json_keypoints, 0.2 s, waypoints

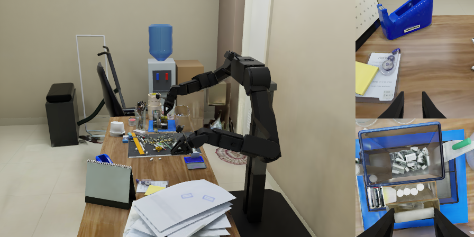R 435 -375 101, 35 -4 -94, -12 -99 0, 44. L 434 326 135, 86 -3 -50, -3 -100 1, 20. Camera 533 1733 824, -8 -94 -34, -100 9 0
{"right": {"points": [392.7, -369.7, 213.5, 438.6, -343.3, 101.2, 430.6, -406.3, 101.1]}, "left": {"points": [330.2, 329.6, 195.6, 433.4, 306.2, 135.6, 434.6, 345.9, 135.2]}}

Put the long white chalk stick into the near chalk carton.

{"right": {"points": [392.6, -369.9, 210.9, 436.9, -348.9, 98.3, 430.3, -400.9, 98.2]}, "left": {"points": [330.5, 329.6, 195.7, 433.6, 306.2, 135.6, 434.7, 346.0, 135.2]}}
